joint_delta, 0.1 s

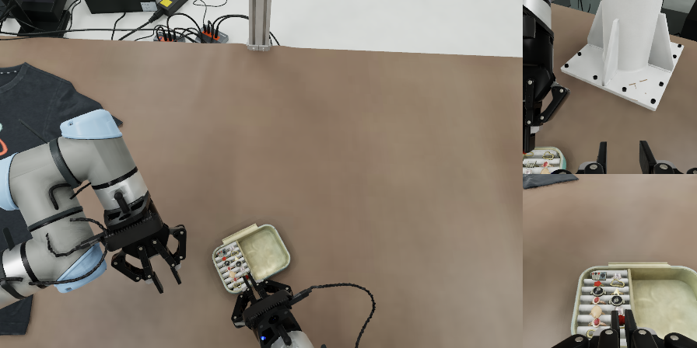R joints 1 -63 90 -37 45 45, 305 -21 64, 70 39 -60, 49 -87 0, 9. L joints -39 -120 -95 -93 -162 91, 287 127 163, -67 -36 -65, -47 88 1, 32. Camera 211 -28 844, 40 -1 -92, 3 -100 3

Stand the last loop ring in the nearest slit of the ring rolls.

R500501492506500500491 L500500500500500500499
